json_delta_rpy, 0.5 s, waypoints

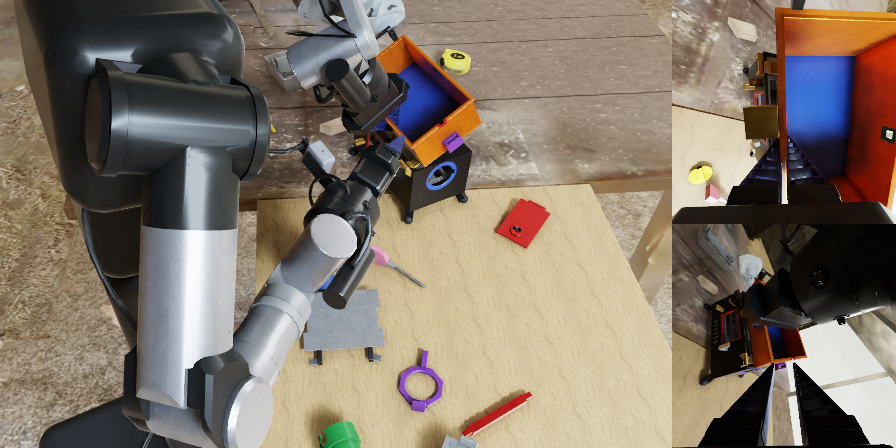R 352 -42 221, 76 64 -6, 26 -22 94, 28. L 416 73 160, 52 27 -81, 84 -1 54, 7. Camera -108 -718 895, 32 61 -73, 89 -46 0

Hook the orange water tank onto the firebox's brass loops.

{"right": {"position": {"x": 0.1, "y": 0.0, "z": 0.2}, "rotation": {"roll": -0.1, "pitch": -0.1, "yaw": 0.0}, "grip": 0.28}, "left": {"position": {"x": -7.4, "y": 0.5, "z": 0.1}, "rotation": {"roll": 0.2, "pitch": -0.1, "yaw": -0.1}, "grip": 0.00}}
